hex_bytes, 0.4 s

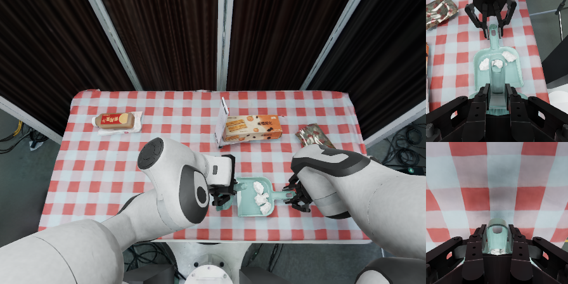R 256 839 157, -38 93 0, 0 0 -100, 30. L 52 706 156, 53 85 -1, -9 4 -99, 20. Camera 886, 0 92 39, 100 0 0

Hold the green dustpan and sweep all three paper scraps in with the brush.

7B27FC820800800800FFF6EA8578797C050D91FFFE
